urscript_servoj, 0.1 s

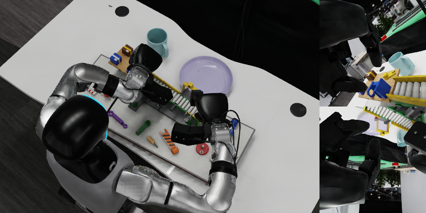R joints -39 -77 41 -6 -3 -18 -9, 316 -118 255, 20 46 -87, 52 70 49, 20, tips -9 70 130, -7 100 128, -48 45 62. L joints -76 29 -95 6 41 80 -36, 384 118 194, 14 53 -83, -98 18 -5, 38, tips 5 -65 132, 5 -108 131, -40 -46 63. Camera -286 -384 1383, 42 27 -86, 55 -84 0
servoj([-0.6745, -1.3480, 0.7233, -0.1071, -0.0547, -0.3089, -0.1502]) # right
rq_move(205) # right
set_thumb([-0.009, 0.070, 0.130]) # right
set_index([-0.007, 0.100, 0.128]) # right
set_middle([-0.048, 0.045, 0.062]) # right
servoj([-1.3214, 0.5119, -1.6494, 0.1080, 0.7193, 1.3891, -0.6300]) # left
rq_move(159) # left
set_thumb([0.005, -0.065, 0.132]) # left
set_index([0.005, -0.108, 0.131]) # left
set_middle([-0.040, -0.046, 0.063]) # left

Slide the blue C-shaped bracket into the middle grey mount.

rq_move(191) # right
set_thumb([-0.009, 0.071, 0.130]) # right
servoj([-1.3316, 0.4623, -1.7067, 0.1981, 0.7125, 1.3935, -0.6626]) # left
rq_move(143) # left
set_index([0.005, -0.107, 0.131]) # left
